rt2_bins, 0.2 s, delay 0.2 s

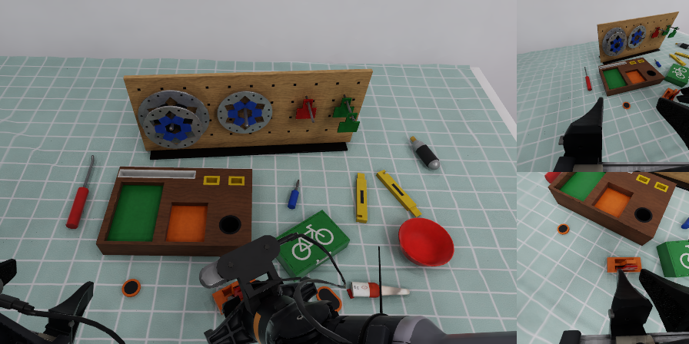R 215 34 46, 51 30 -81, 49 -87 -1, 31. L 190 257 153, 84 -17 -52, -24 -97 -6, 88. Camera 34 32 551, 63 -2 -78, 0 -100 3

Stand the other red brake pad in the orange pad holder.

0 138 125 147 132 124 121 177 131 112 127 121 149 129 30
